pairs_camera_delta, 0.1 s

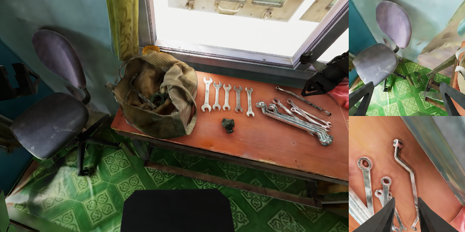R 490 -92 570, -5 42 91, 79 -54 29, 34. L -394 -86 381, -18 -32 93, 97 -19 12, 99. Base. Camera 501, 1 -50 -87

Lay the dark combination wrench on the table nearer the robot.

R: position x=-21 y=+9 z=+1 rotation rx=+1.9 ry=+0.1 rz=+4.7 grip=+1 | L: position x=+0 y=+0 z=+0 rotation rx=+0.1 ry=+0.0 rz=-0.1 grip=-1
